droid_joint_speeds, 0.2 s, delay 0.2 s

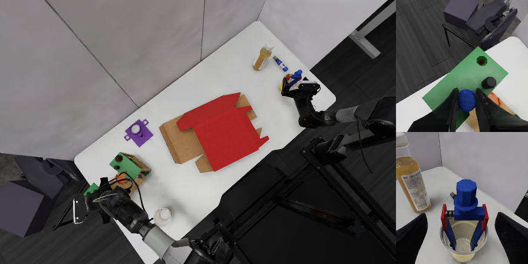R joints 16 97 -18 58 -62 -14, 322 -393 128, 75 -57 -34, -60 -80 0, 84. L joints 15 105 -89 28 54 -55, 416 526 207, 28 49 -82, 87 -50 0, 19. Camera 280 197 948, 15 -13 -98, -62 -78 1

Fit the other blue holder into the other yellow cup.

[0.15, -0.24, 0.16, -0.44, 0.27, 0.06, 0.15, -0.17, 0.02, -0.03, 0.07, 0.09, -0.17, 1.00]
